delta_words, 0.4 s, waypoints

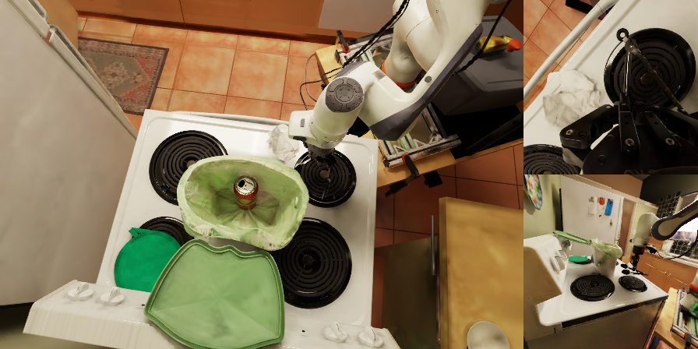R 147 882 335, -1 100 3, 59 3 -80, 6. Camera 961, 0 95 30, 100 0 0

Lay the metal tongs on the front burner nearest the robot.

R right 11 down 30 near 11 tipnear 2 cw 5 close 6
